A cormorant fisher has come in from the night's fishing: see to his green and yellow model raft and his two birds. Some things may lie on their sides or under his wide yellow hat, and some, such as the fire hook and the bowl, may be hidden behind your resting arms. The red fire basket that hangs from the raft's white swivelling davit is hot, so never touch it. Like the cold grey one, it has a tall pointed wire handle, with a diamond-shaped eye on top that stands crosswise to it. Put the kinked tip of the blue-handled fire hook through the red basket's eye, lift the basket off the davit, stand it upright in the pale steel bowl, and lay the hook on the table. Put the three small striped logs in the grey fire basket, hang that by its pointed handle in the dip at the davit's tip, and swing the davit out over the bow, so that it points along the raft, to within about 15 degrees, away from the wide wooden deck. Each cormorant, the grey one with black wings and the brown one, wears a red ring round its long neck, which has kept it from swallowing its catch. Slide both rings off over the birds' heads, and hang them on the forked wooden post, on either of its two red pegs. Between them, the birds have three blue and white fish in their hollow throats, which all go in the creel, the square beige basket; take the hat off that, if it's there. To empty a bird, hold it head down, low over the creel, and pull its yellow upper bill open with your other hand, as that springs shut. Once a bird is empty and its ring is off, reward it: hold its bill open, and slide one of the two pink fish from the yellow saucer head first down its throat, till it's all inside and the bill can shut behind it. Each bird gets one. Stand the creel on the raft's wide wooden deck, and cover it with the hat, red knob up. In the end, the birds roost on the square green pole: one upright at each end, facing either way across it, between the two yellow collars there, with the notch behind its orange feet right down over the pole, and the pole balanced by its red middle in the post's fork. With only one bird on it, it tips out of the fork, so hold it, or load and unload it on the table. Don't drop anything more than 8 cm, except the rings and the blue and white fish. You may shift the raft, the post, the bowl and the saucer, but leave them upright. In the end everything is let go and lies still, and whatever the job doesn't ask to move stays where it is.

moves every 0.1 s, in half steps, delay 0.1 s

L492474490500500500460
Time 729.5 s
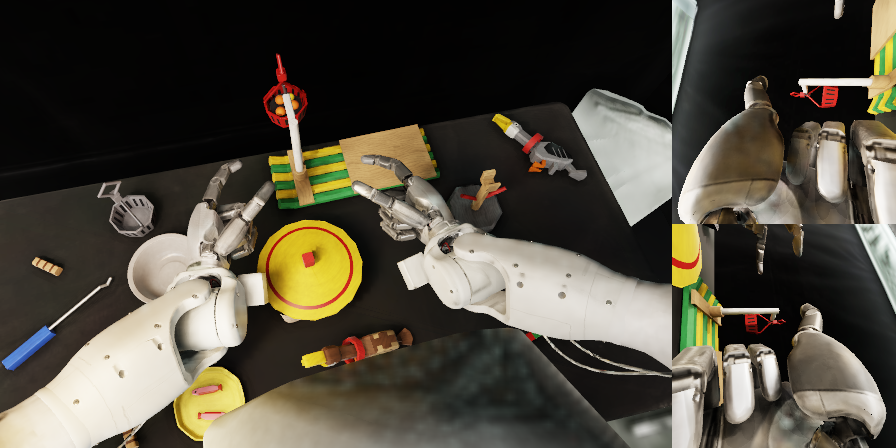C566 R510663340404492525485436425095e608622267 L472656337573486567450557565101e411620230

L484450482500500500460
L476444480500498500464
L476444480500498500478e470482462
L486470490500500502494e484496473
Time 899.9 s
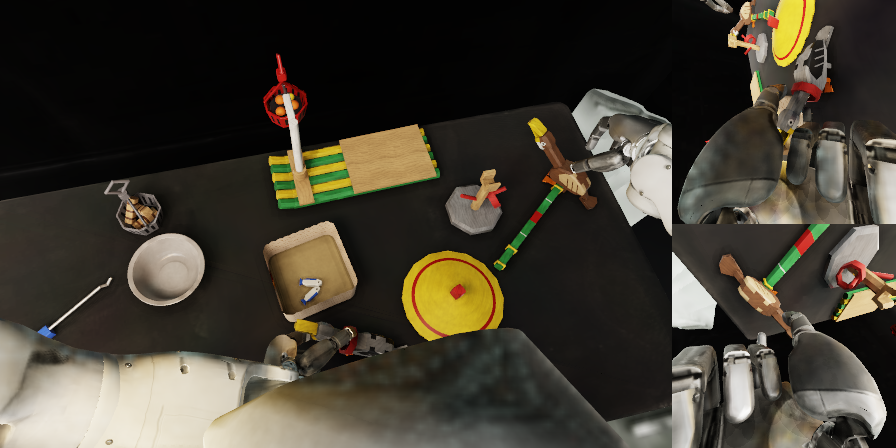C566 R609674358487598516433503426041e629612251 L501682284577552538441581508043e424586254

L455470481
L450466477
L444462476
L441460473
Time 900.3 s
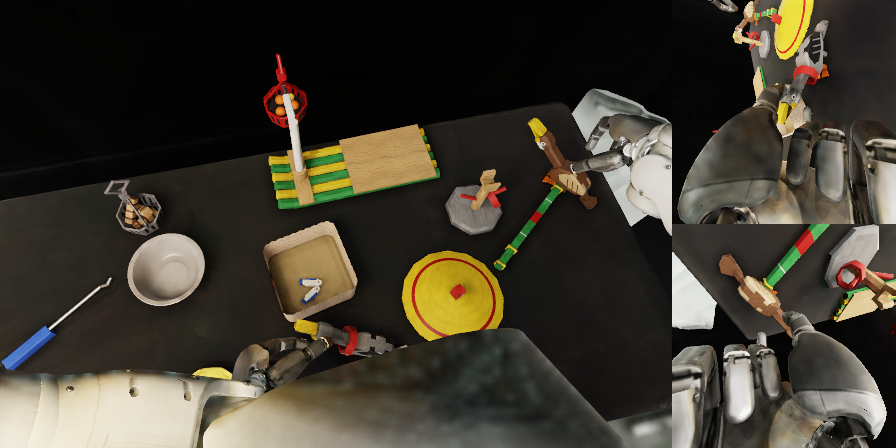C566 R609674358487598516433503426041e629612251 L491675279577552538441581508043e417579248

L466478486
L492494498e502486499
Le507492506
hold
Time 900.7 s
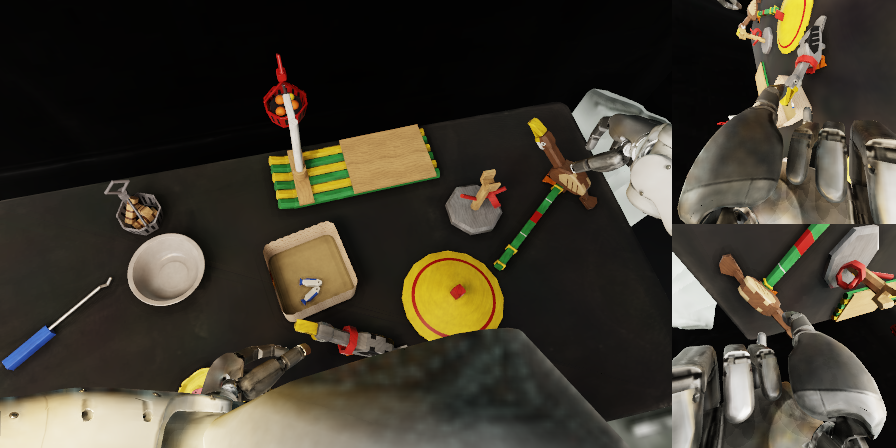C566 R609674358487598516433503426041e629612251 L486671276577552538441581508043e413572243

hold
hold
L491500502e495498495
L467496508502498500500e485488478
L437494513505496503500e471480458
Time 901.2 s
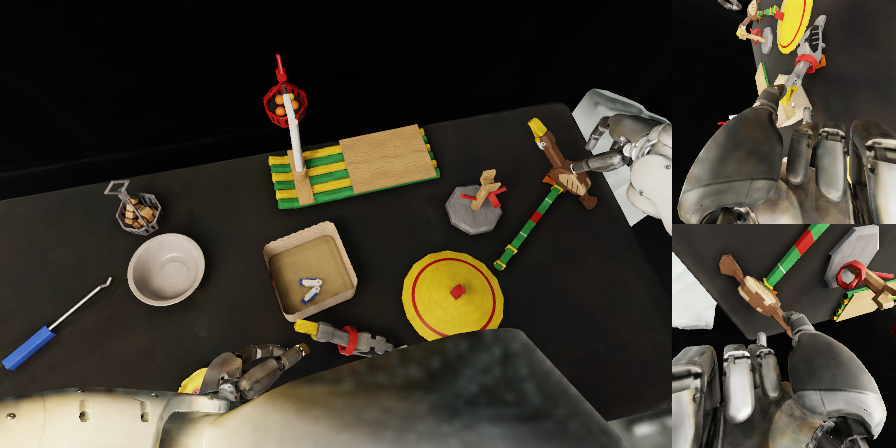C566 R609674358487598516433503426041e629612251 L484671276577552538441581508043e412571241

L417492510505496503500e461476441
L406490504503494503500e457474423
L407492493e458480413
L418496482e459490407
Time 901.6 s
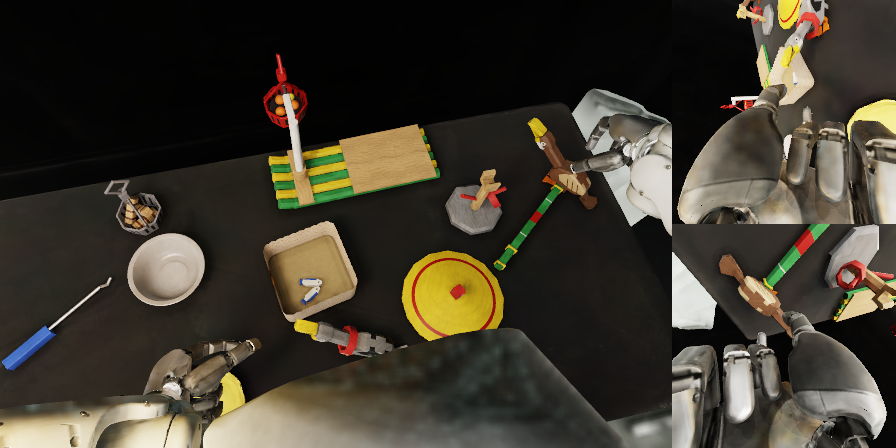C566 R609674358487598516433503426041e629612251 L466670277574552542439579509043e404566228

L433500471498500500500e465502409
L451506465497502497500e471510417
L471508468497504495500e477516433
L484510473497504497500e485516451
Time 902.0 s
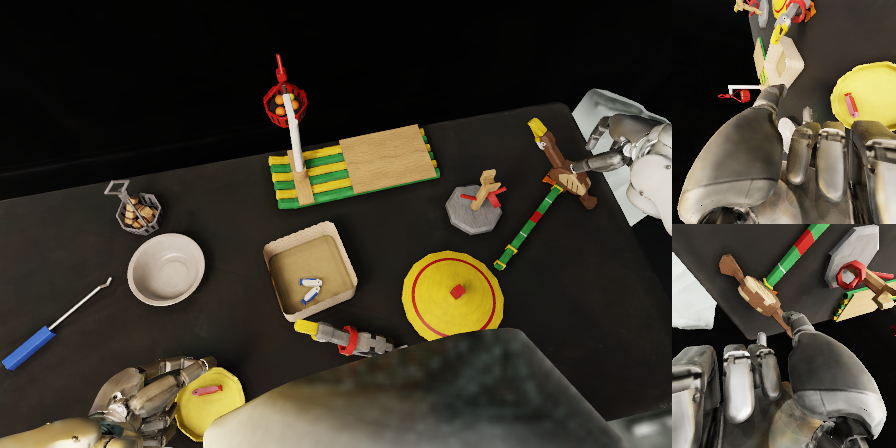C566 R609674358487598516433503426041e629612251 L453670271575552540440580508043e397566211

L493506486e493512471
L497502495e497504489
hold
hold
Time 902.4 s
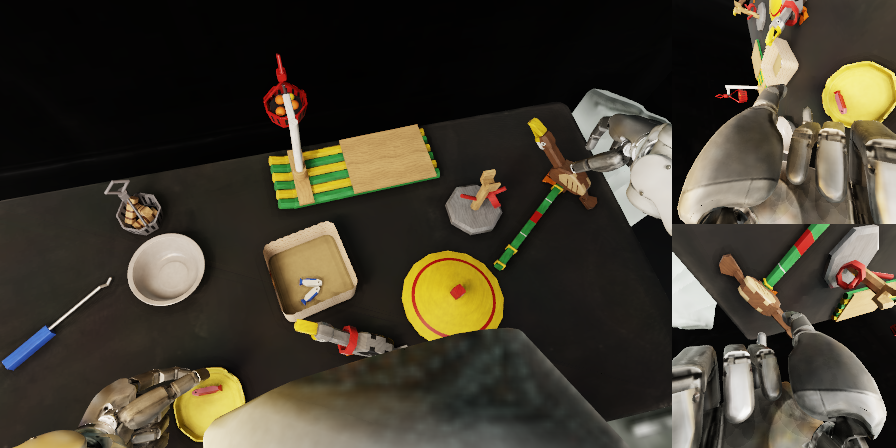C566 R609674358487598516433503426041e629612250 L451671268576552539441580508043e396568205

hold
hold
R529466507500500500517
R560432515500500500517
R574418518502500500509
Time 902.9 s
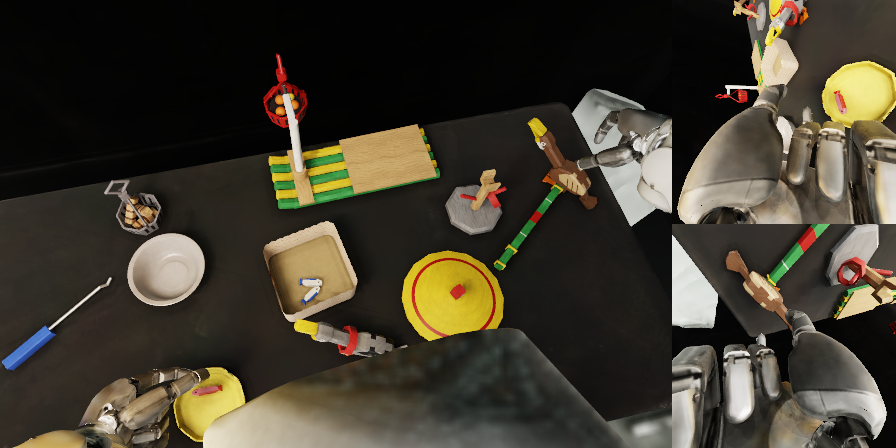C566 R613669359487598516433503426053e630610250 L451671268576552539441580508043e396568205

R570420517
R570420517
R570420517
R541452510
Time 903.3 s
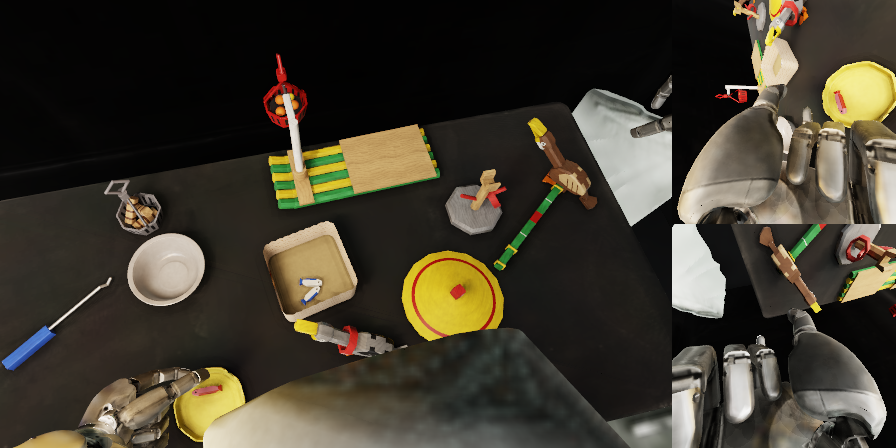C566 R629651363487598516433503426057e632604250 L451671268576552539441580508043e396568205

R508488502
hold
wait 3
R489502501e500500502
R463506507501494502500e497502505
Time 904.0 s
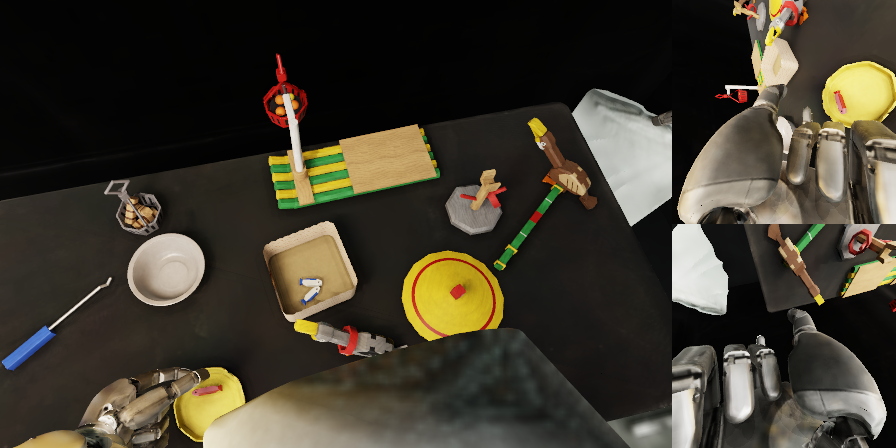C566 R632648364487598516433503426057e631603251 L451671268576552539441580508043e396568205

R427510511503486505500e494502509
R388516511504478509500e493502513
R360522507505474512500e490500516
R337528495505470514500e487500517
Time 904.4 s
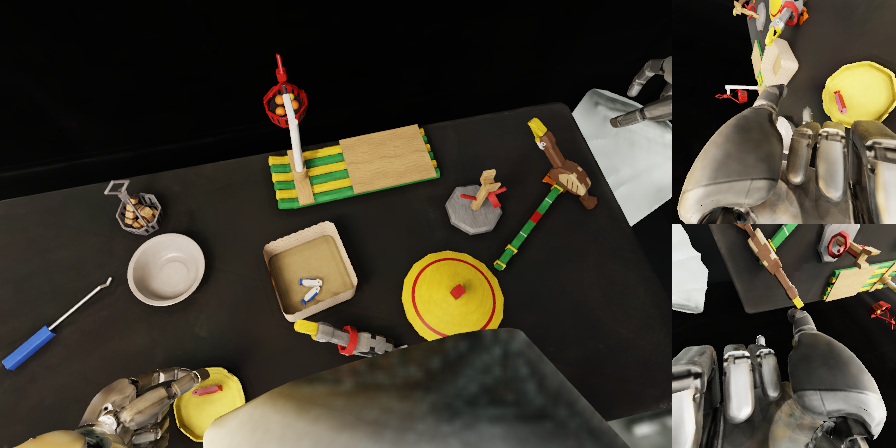C566 R613651366480597517442502418057e630603253 L451671268576552538441580508043e396568205

R320532478502466515500e486500521
R306534458502466519500e484498523
R303536437499466522500e484496525
R309540414493466521500e481494526
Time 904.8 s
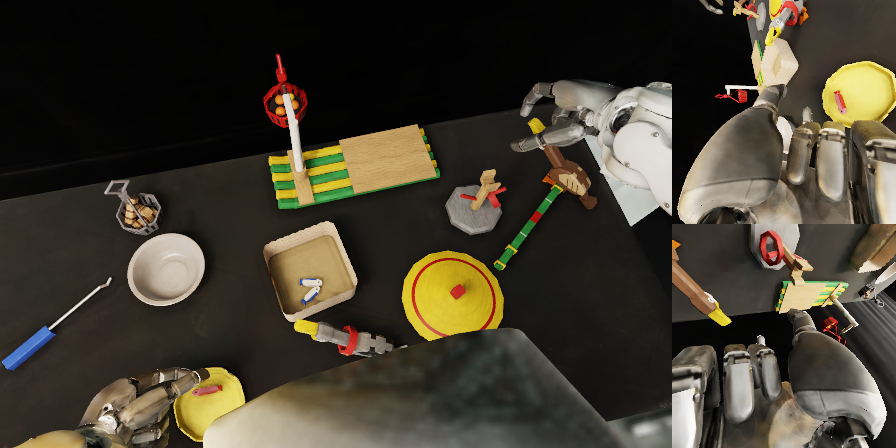C566 R572658359463592511465497406057e627603258 L451671268576552538441580508043e396568205

R321540392488468522500e481490526
R340540374486470521500e482488524
R365540364483474518500e484488523
R389536359479480518500e485486521
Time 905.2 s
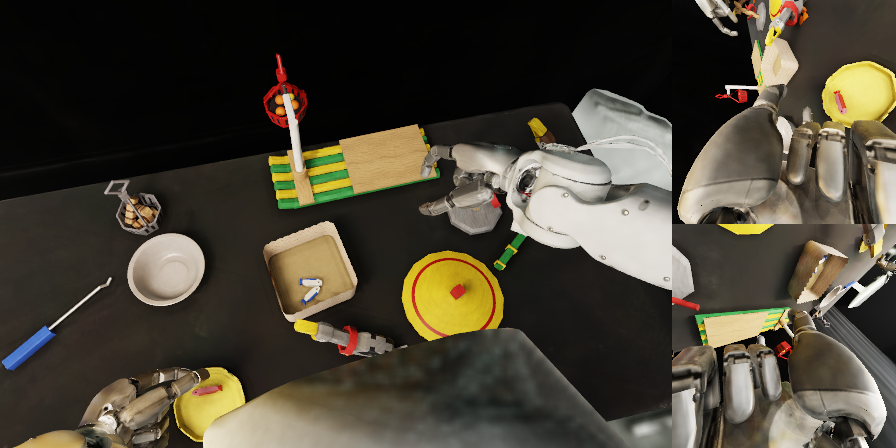C566 R535667334448585492489485402057e623601263 L451671268576552538441580508043e396568205

R413534359478484515500e485484519
R436530367479488511500e485484517
R457522382480490507500e488484516
R472518398483494504500e488486514
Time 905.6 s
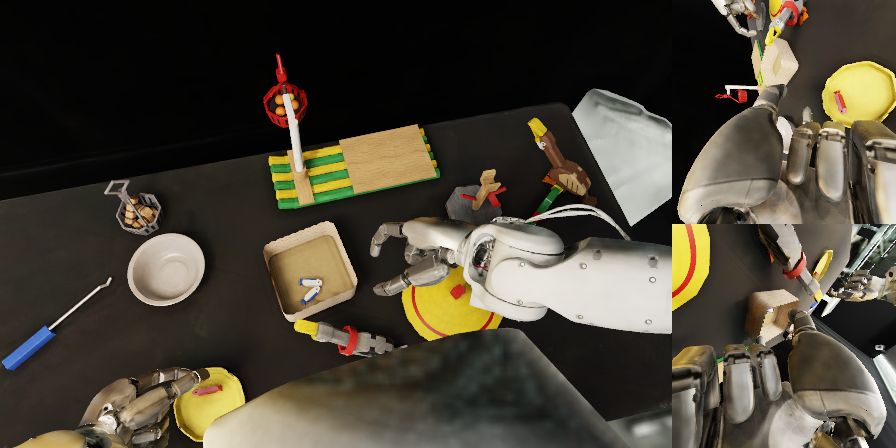C566 R518674304442576473502468405057e620598267 L451671268576552538441580508043e396568205

R483514420485496502500e491488510
R492510442487498501500e494492507
R496504468494500501500e497496503
R499502489e498498501
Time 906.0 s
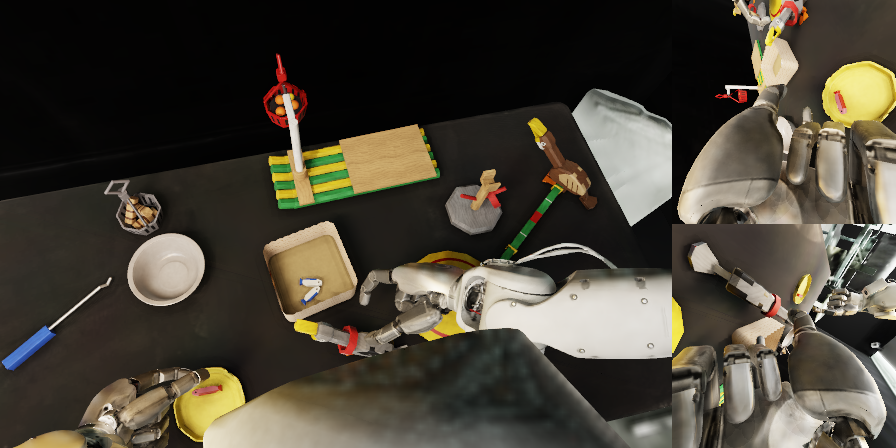C566 R515677289441572464505458409057e619595269 L451671268576552538441580508043e396568205

hold
hold
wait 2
R485522492e482514514
R453564474501500502500e446540536
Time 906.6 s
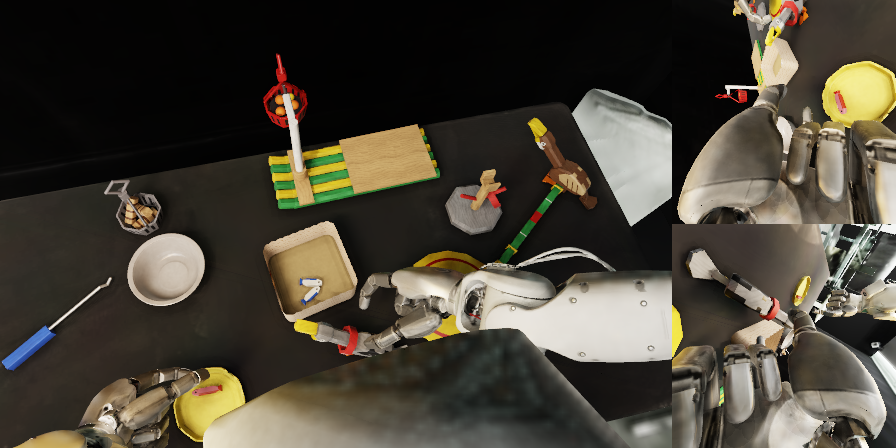C566 R514678288441572464505458409057e617596270 L451671268576552538441580508043e396568205

R445570464e437548538
R471532476e469524517
R495506495
hold
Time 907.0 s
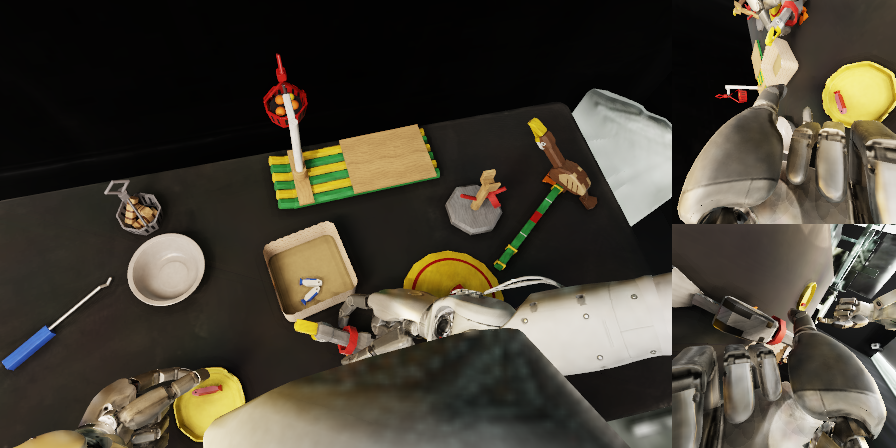C566 R506688283440571464505458409057e609602275 L451671268576552538441580508043e396568205

hold
hold
R500500500500500500460
R500500500500500500460
R500500500500500500462
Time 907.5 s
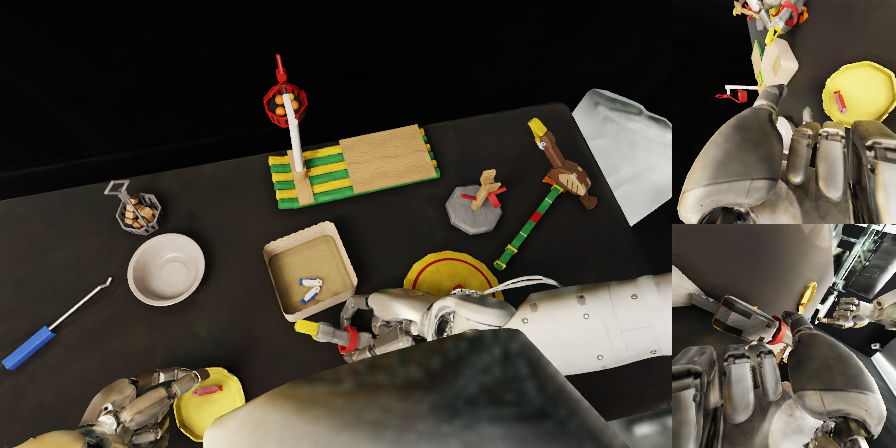C566 R506688283440571464505458409041e609602275 L451671268576552538441580508043e396568205

R500500500500500500462
R500500500500500500462
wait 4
R491486502
R481474502
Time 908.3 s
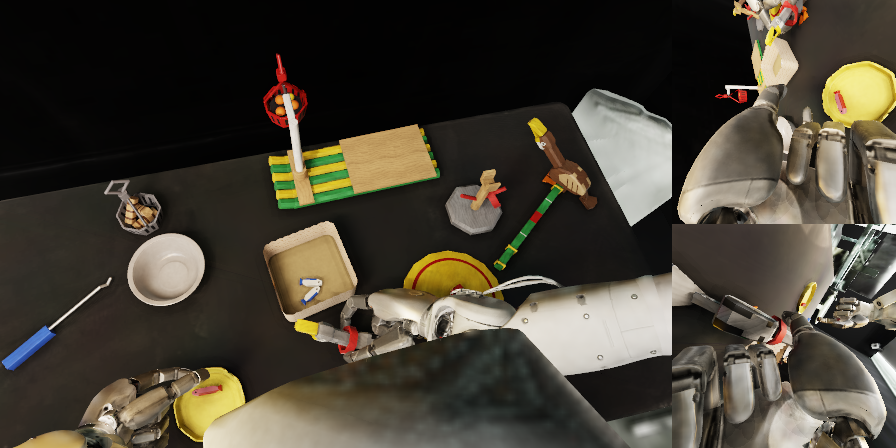C566 R506687283440572464505459409041e609602275 L451671268576552538441580508043e396568205

R472472503
R468474504
R466474504
R467476502
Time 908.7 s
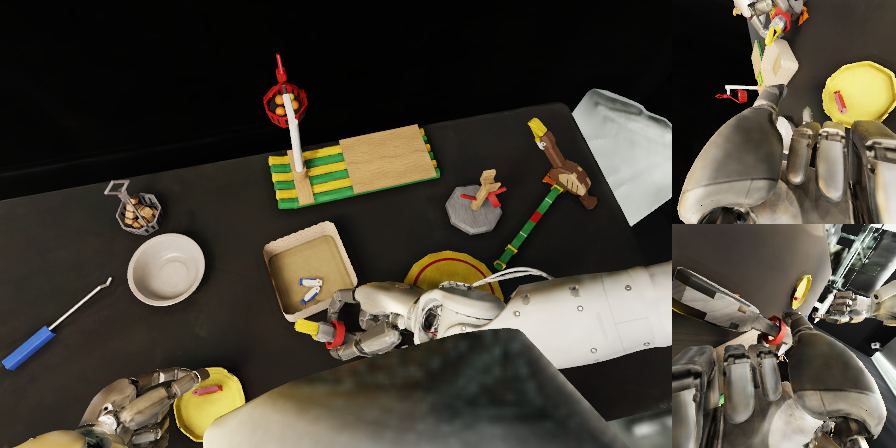C566 R500682284440572464505459409041e606600277 L451671268576552538441580508043e396568205

R468478503e469480519
R468476504e466474520
R466476504
R468478504
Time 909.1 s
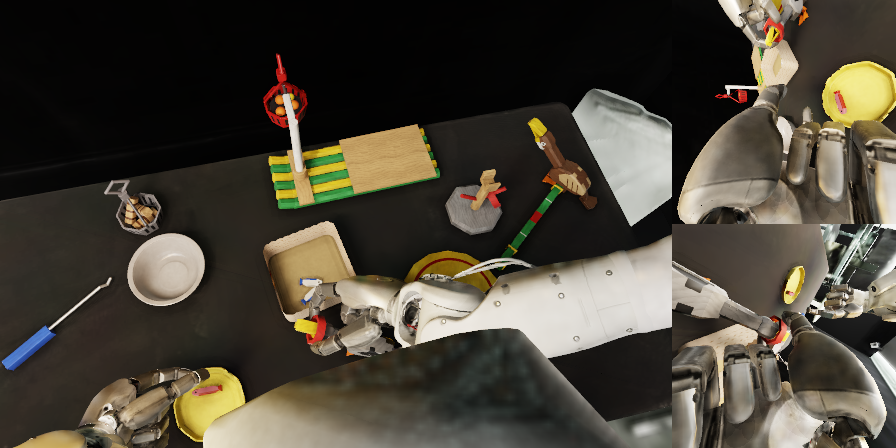C566 R493677285440571464505458409041e600597281 L451671268576552538441580508043e396568205

R468476506
R468476504e465474516
R468476504e461468517
R466476504
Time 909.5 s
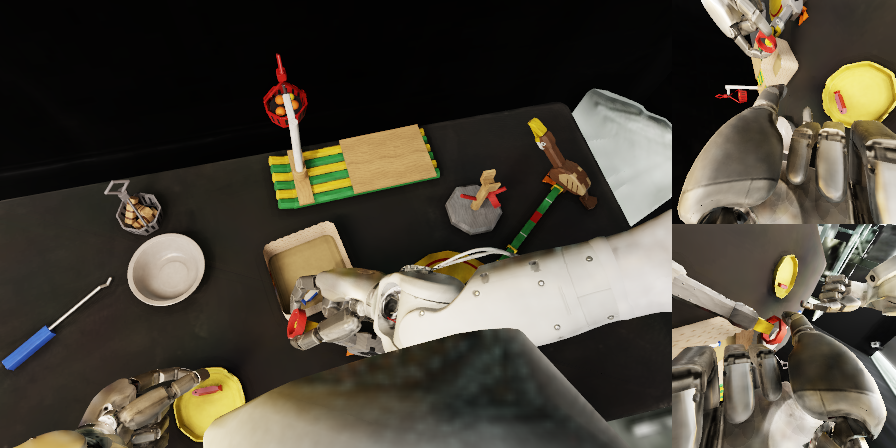C566 R486671286440571464505458409041e595594283 L451671268576552538441580508043e396568205

R481488502
R496496501
hold
hold
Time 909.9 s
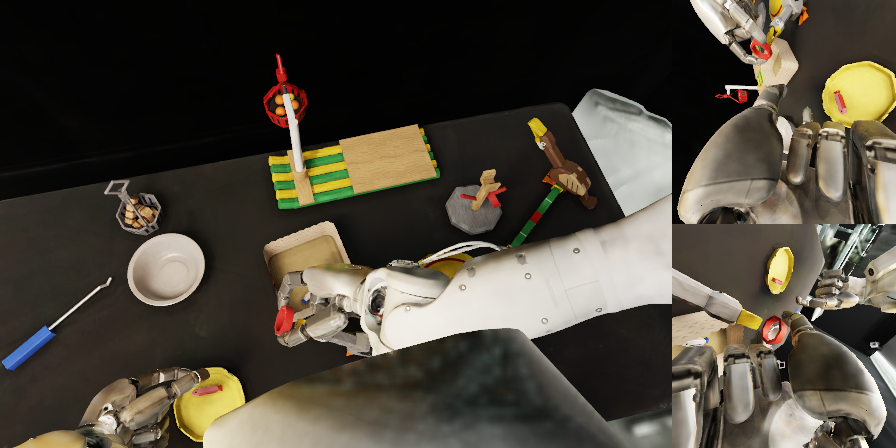C566 R483669287440571464505459409041e592591285 L451671268576552538441580508043e396568205

R503500511502500500490e504500499
R512496544510496502490e513494497
R528488587522490501490e525488492
R552484622529486499490e536482488
R580482643532484494490e543480484
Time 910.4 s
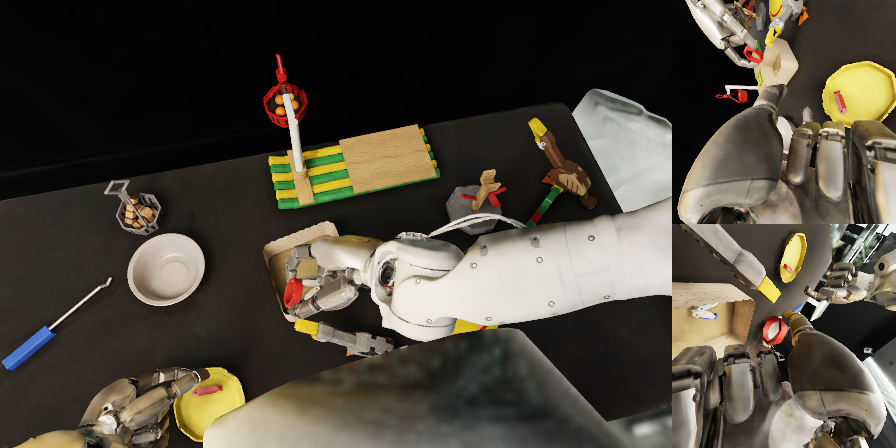C566 R488668300441575469511469405041e596590283 L451671268576552538441580508043e396568205

R612480653532484487490e548478479
R649478656530486481490e554478474
R684476646523488473490e555478468
R707476621514492468490e554480466
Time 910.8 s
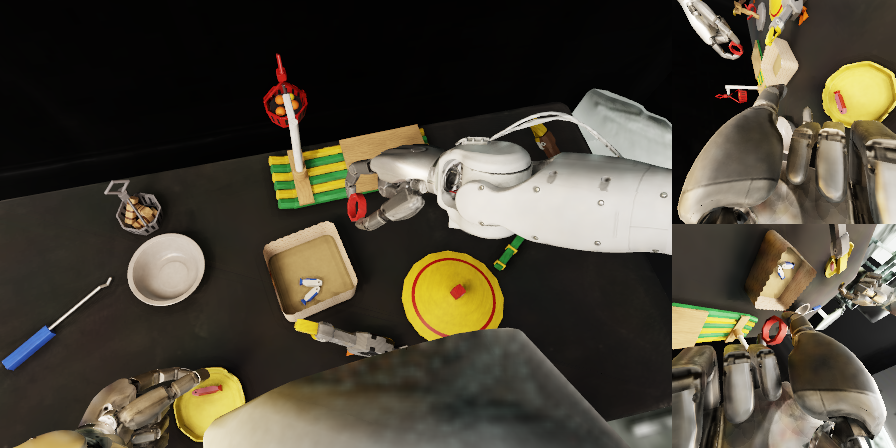C566 R515663333454587481520490403041e606585278 L451671268576552538441580508043e396568205

R720474593504500468490e550484465
R722472567497506470490e546488464
R706472541492510475490e539490466
R673474516488512481490e531494473
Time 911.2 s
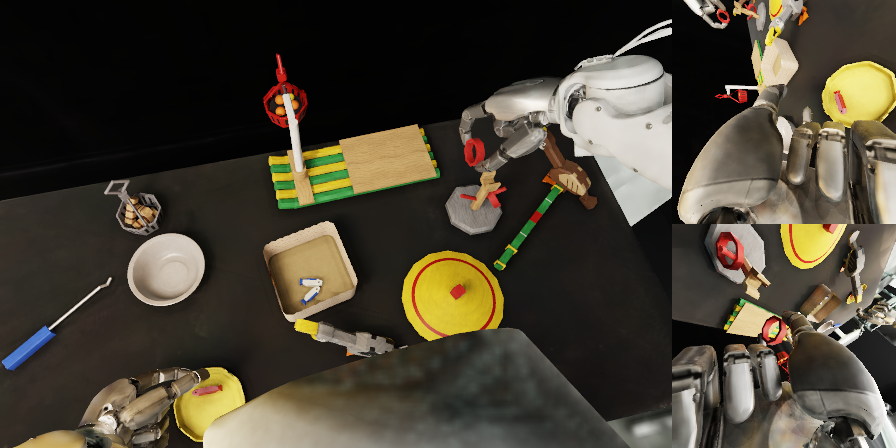C566 R562657352476595483518487402041e616582271 L451671268576552538441580508043e396568205

R628480501489510487490e524496479
R573488497493506494490e514498487
R525496498e505498495
hold
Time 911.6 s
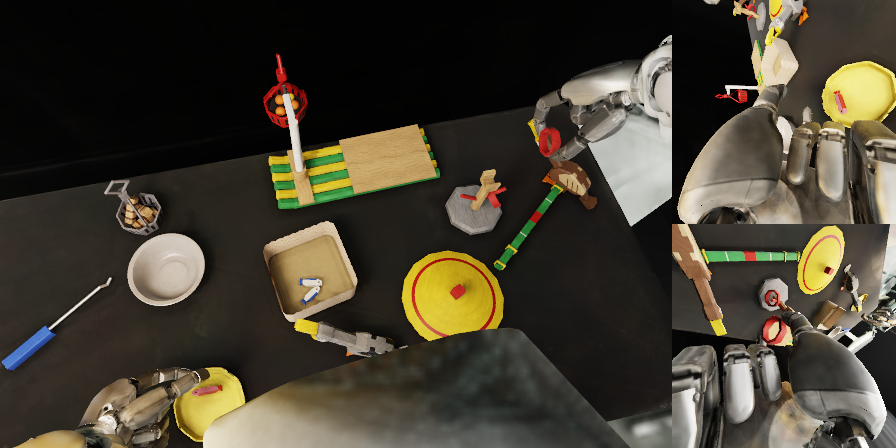C566 R586654353483596478510479403041e621581267 L451671268576552538441580508043e396568205

hold
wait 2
R499532496501498488490e497508503
R499598485504490460490e488526514
R495632478510482445490e483542518
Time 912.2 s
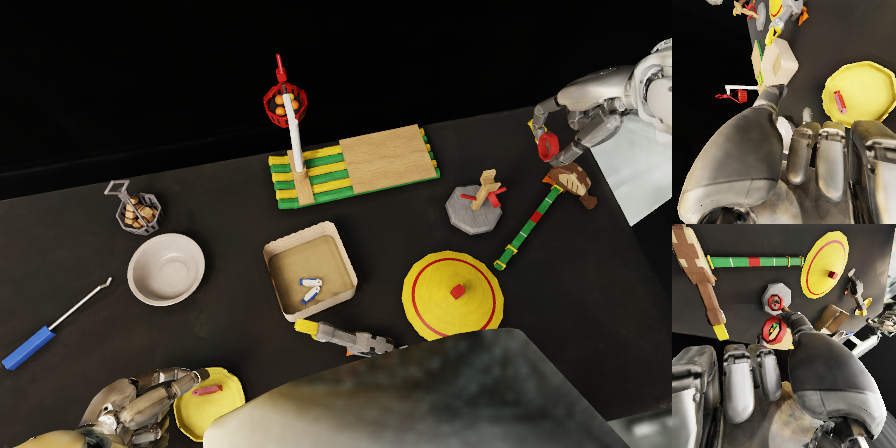C566 R586660352492597478510479403041e620582268 L451671268576552538441580508043e396568205

R490600481510484459490e486536513
R496540493506492485490e495514505
R500506500
hold
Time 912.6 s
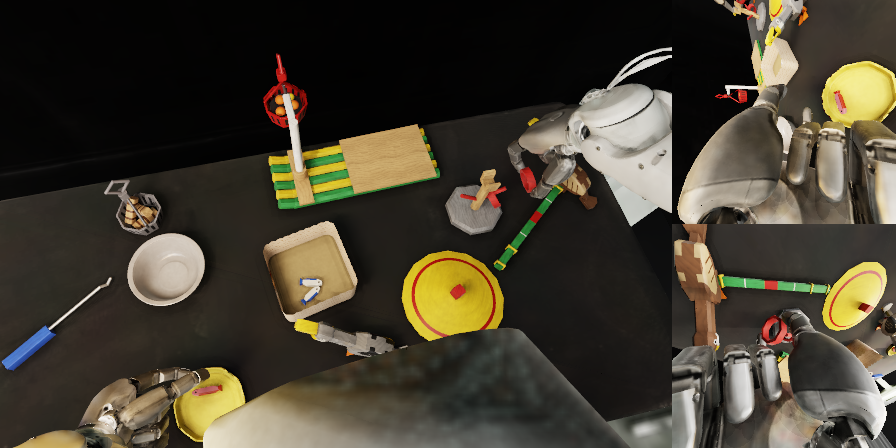C566 R585676349516597484514482403041e618588270 L451671268576552538441580508043e396568205

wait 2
R478510497e492504506
R436532490500504500490e479512518
R427536486e475514519
R465518491e489506510
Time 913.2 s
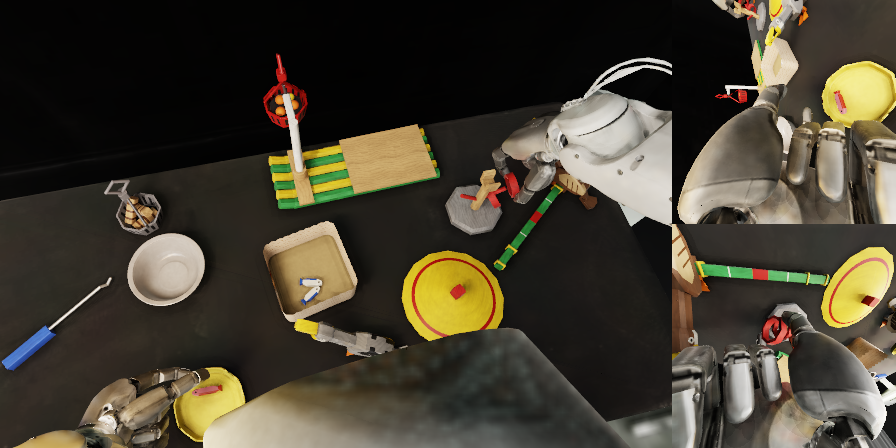C566 R577680348516597484513482402041e616589272 L451671268576552538441580508043e396568205

R492504498
hold
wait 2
R500500500500500500519
R500500500500500500519
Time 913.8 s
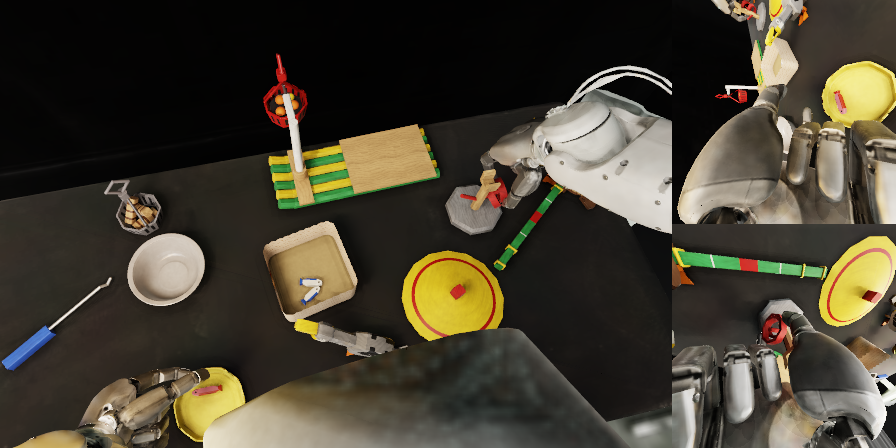C566 R575682347516597484513482402041e614590273 L451671268576552538441580508043e396568205

R500500500500500500516
hold
hold
hold
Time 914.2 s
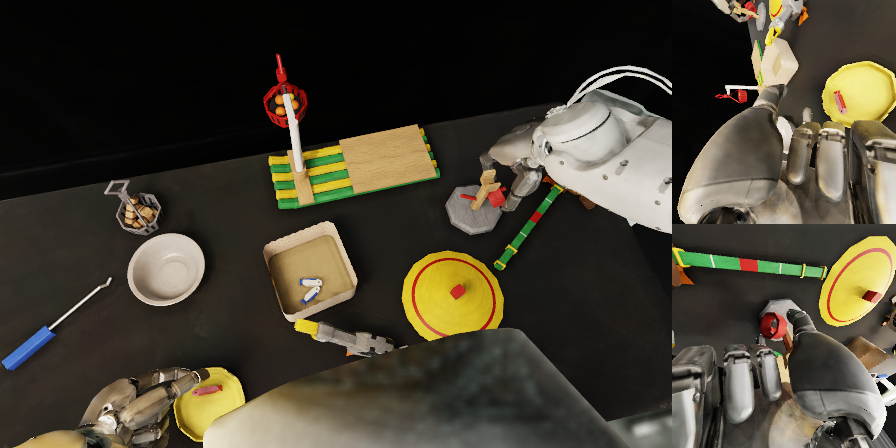C566 R575682347516597484513482402054e614589273 L451671268576552538441580508043e396568205

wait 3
R498472501
R495442505
R497418505
R500404500
R502400500
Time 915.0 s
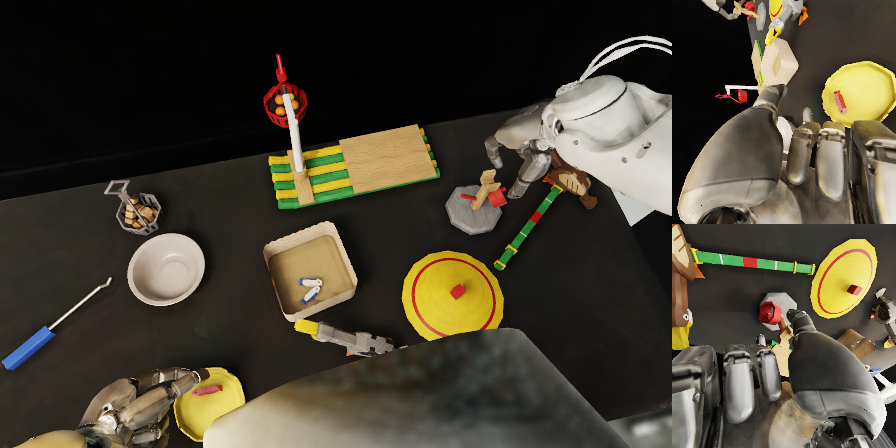C566 R574668348516597484513482402054e617585271 L451671268576552538441580508043e396568205

R500400500
R500444500
R500486500
hold
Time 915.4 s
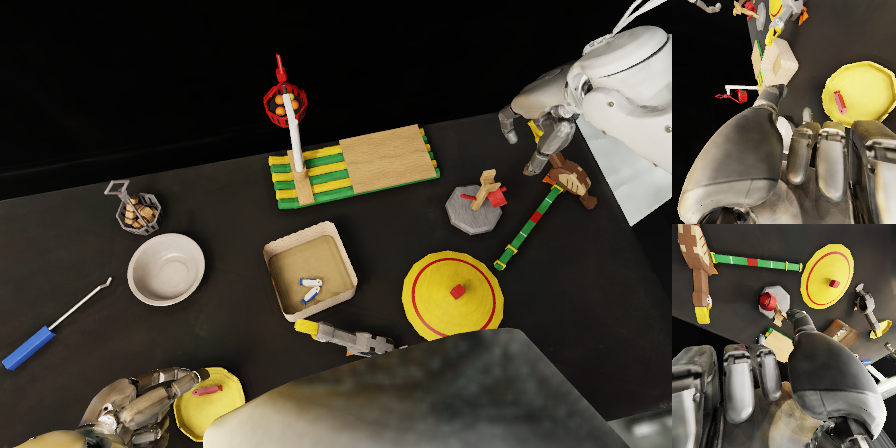C566 R574653348516597484513482402054e619580268 L451671268576552538441580508043e396568205

hold
R493508494500500502500e502506499
R469528482502498509500e507520496
R441546465503496519500e515536489
R422556448504498526500e521550482
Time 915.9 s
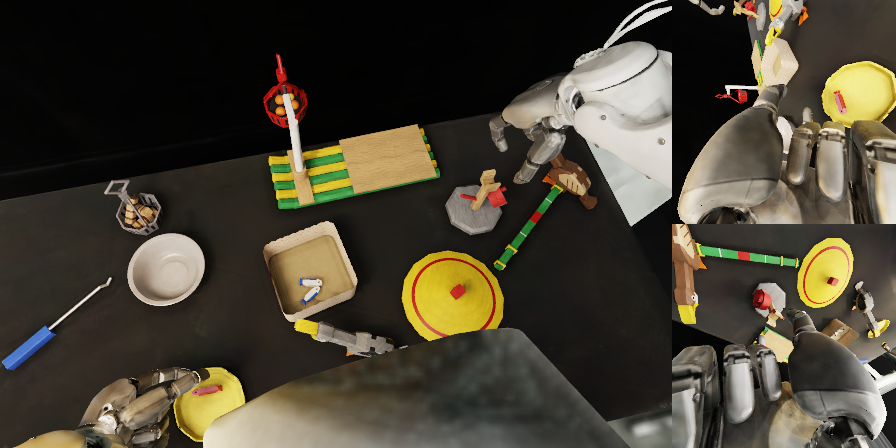C566 R569657345511598485515484402054e621583267 L451671268576552538441580508043e396568205

R413552433505502530500e525556475
R413540425504508534500e527556467
R424526424504512534500e528552462
R438510427504516532500e527542457
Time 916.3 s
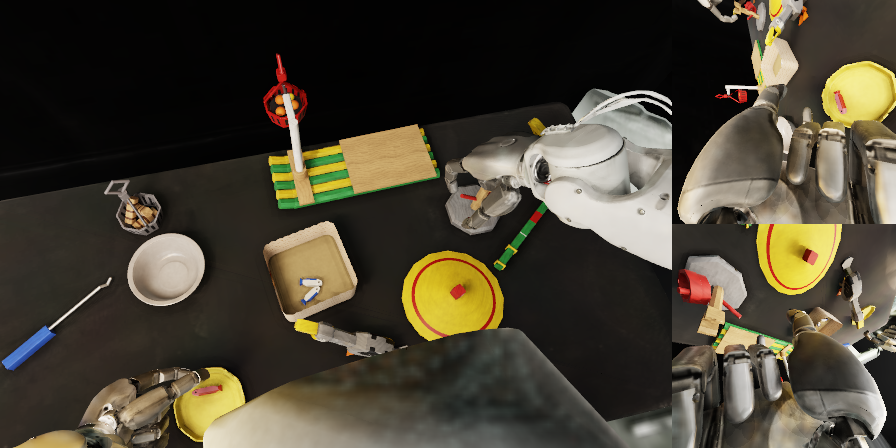C566 R550666330487599489515491402054e626594262 L451671268576552538441580508043e396568205

R453498433502520527500e525532457
R468490447501518521500e522522462
R481488460500514516500e516514469
R491494477500510508500e511506482
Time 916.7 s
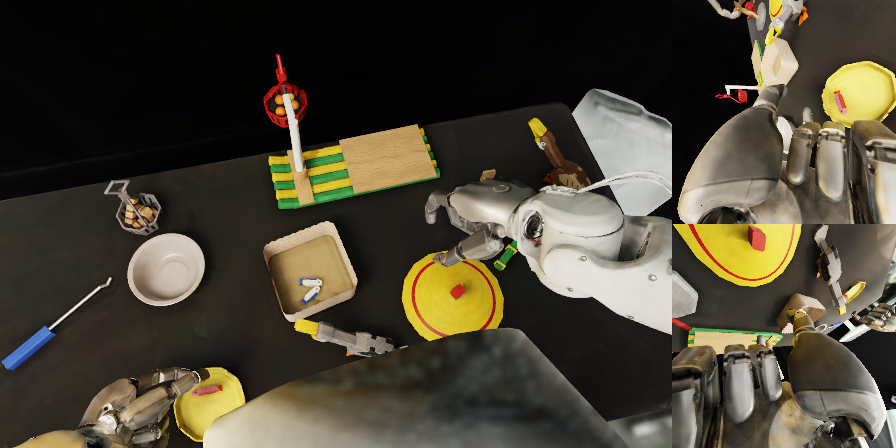C566 R540666317467594494503495400054e631600254 L451671268576552538441580508043e396568205

R498498491e503502495
hold
hold
hold
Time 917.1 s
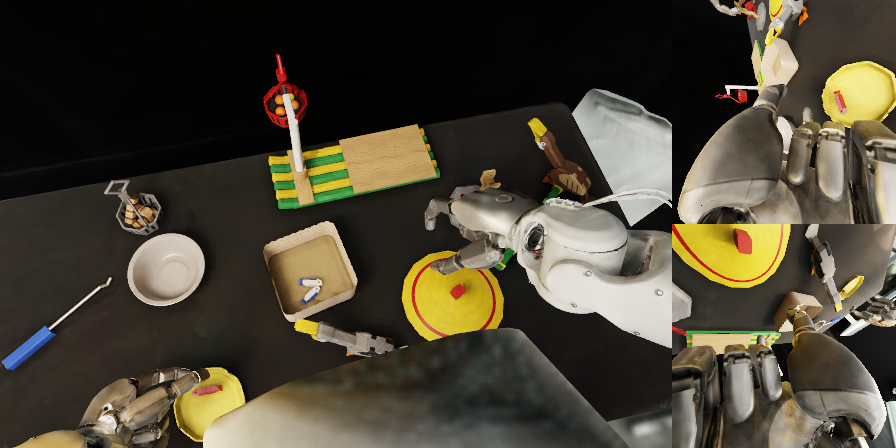C566 R539665315465594495500495400054e632601251 L451671268576552538441580508043e396568205

hold
R498502500e500502500
R491508494501498504500e498508500
R479516485502498509500e499516498
R471524476501498511500e495526495
R465528467501498513500e496532493
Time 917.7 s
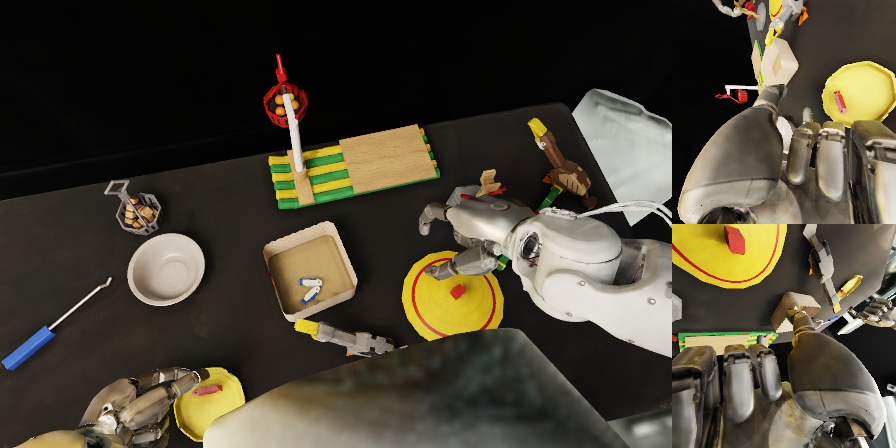C566 R537668313461592496501496400054e631604251 L451671268576552538441580508043e396568205

R461530459500498516500e495538486
R460532455502500519500e495542480
R459530449501502521500e496544474
R462526445501504523500e496546468
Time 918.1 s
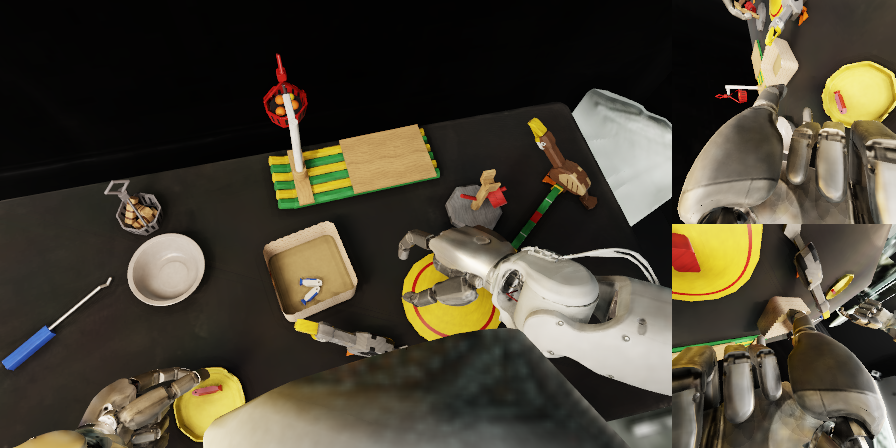C566 R528674304450586497502498400054e631612247 L451671268576552538441580508043e396568205

R468522447502506523500e497544460
R474516448502508523500e499542454
R480514448501508521500e500536451
R489510452502510519500e500530449
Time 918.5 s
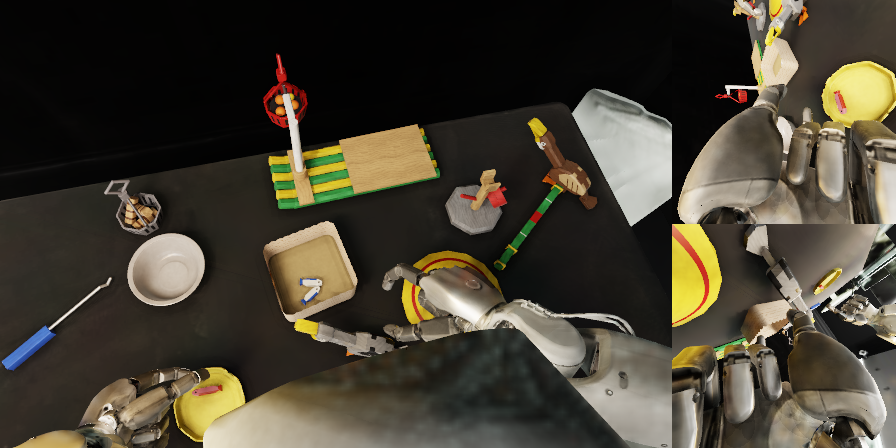C566 R522678293436577502497500400054e630621238 L451671268576552538441580508043e396568205

R494506457502512519500e501526447
R499504463500512516500e500520449
R504504468501512513500e501512455
R506502475502510509500e501508463
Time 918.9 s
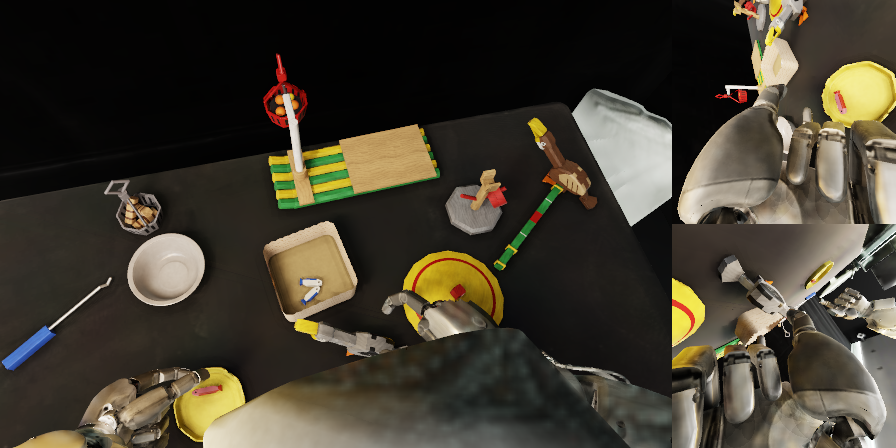C566 R522679284427568509488500401054e630626228 L451671268576552538441580508043e396568205

R507502481501508506500e501504471
R503500488501504504500e500502484
Re499502494
hold
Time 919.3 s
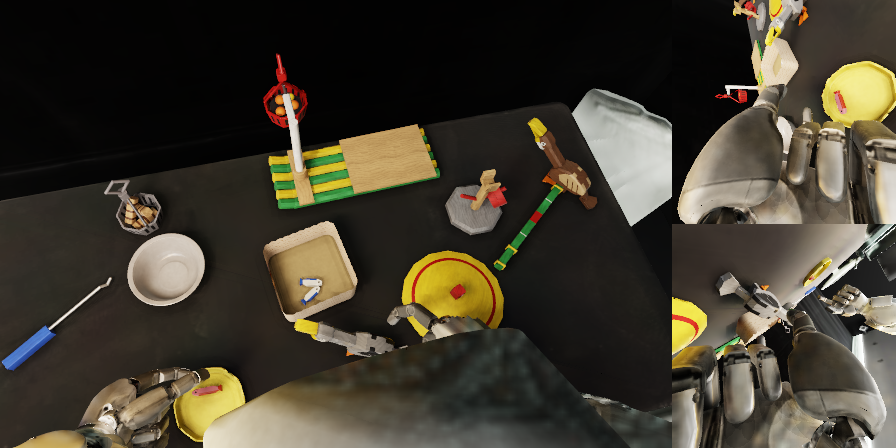C566 R523680281425565513484500401054e630627223 L451671268576552538441580508043e396568205

hold
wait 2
R489512503e490514506
R463538509498502500500e467542519
R440552510e449558531
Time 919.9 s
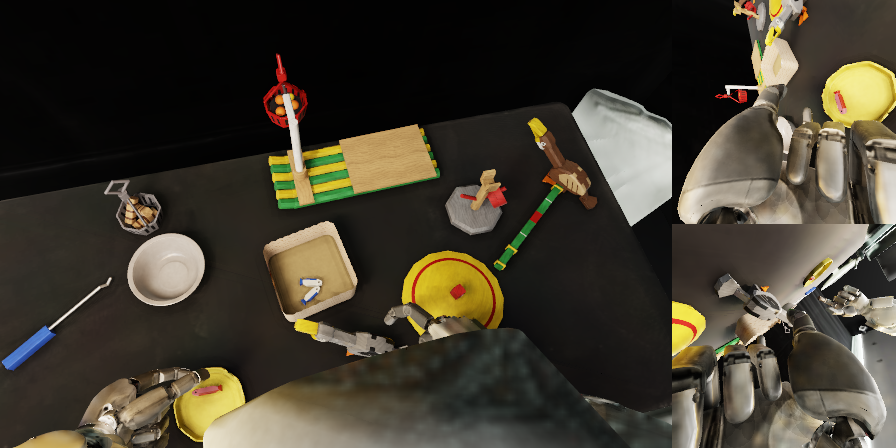C566 R520682281425565513483500401054e629629224 L451671268576552538441580508043e396568205

R445538505e456544528
R473514502e481518512
R494504501
R500500500
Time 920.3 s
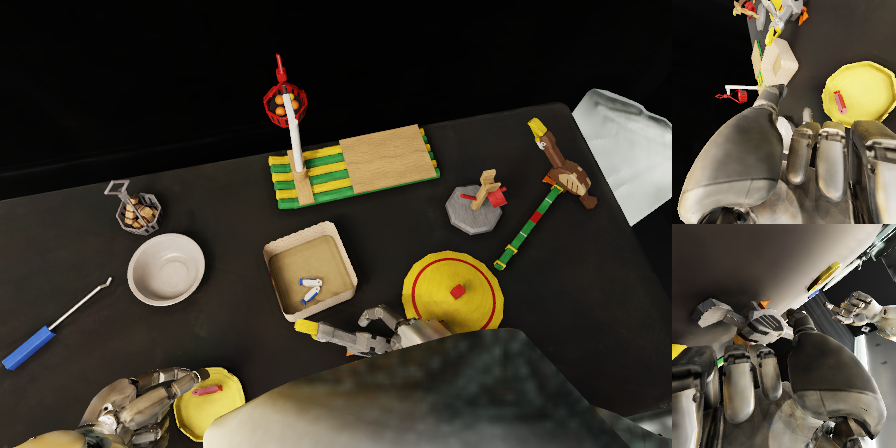C566 R512689282425565513483500401054e622637228 L451671268576552538441580508043e396568205

hold
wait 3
R502500500500500500460
R502500500500498500460
R500500500500500500472
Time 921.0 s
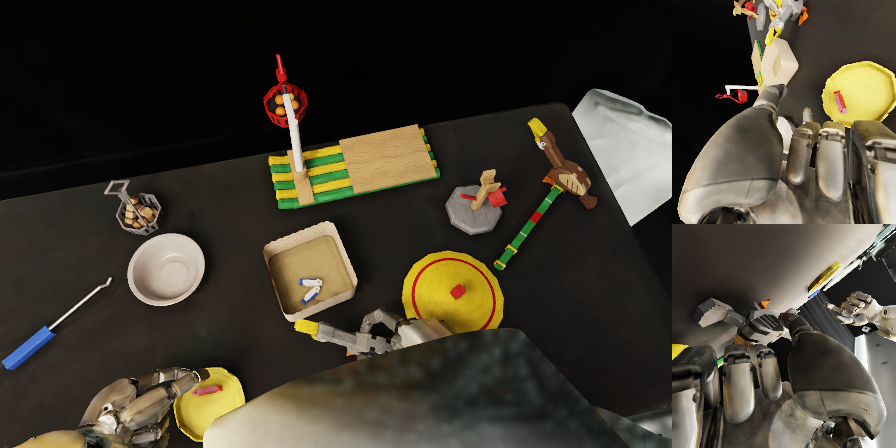C566 R512689282425565513483500401029e622637228 L451671268576552538441580508043e396568205

R500500500502500500475
R500500500500500500475
R500500500500500500475
hold
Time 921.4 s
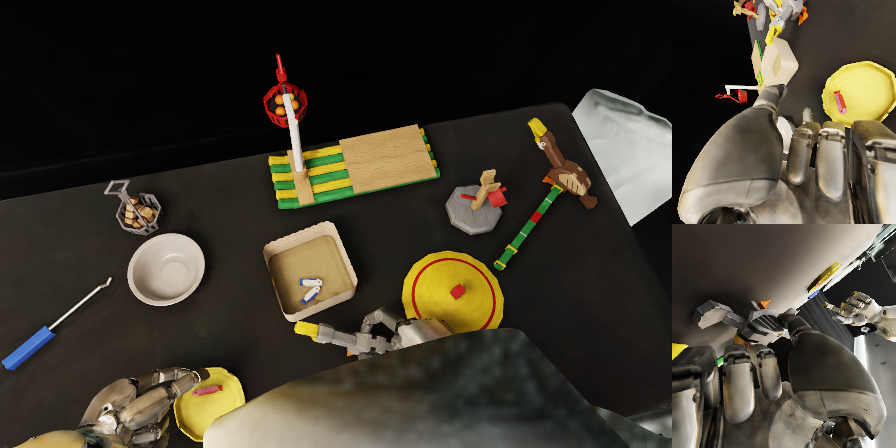C566 R512689282425565513483500401028e622636228 L451671268576552538441580508043e396568205

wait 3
R499474506
R497448512
R494436542
R490432566
R488428573e488506522
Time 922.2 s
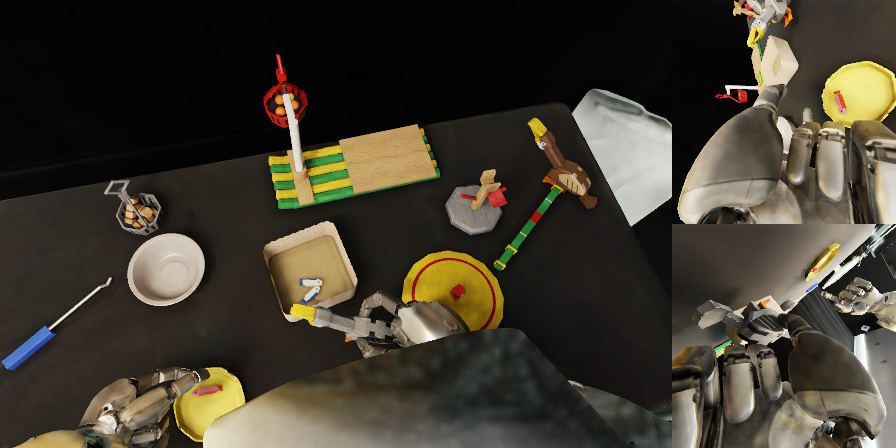C566 R511678288425565513483500401028e623635231 L451671268576552538441580508044e396568205

R488428573e483512520
R486426573
R486426573
R486428573
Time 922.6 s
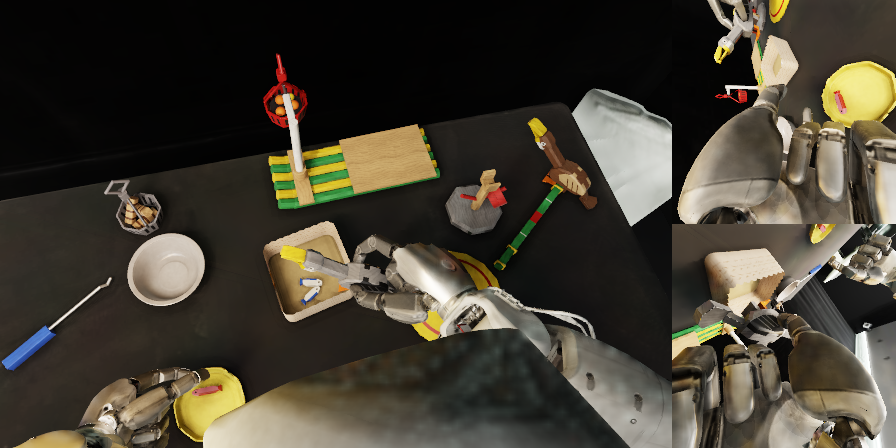C566 R508662304425565513483500401028e619636238 L451671268576552538441580508044e396568205

R486426573
R492458539
R498488510
hold
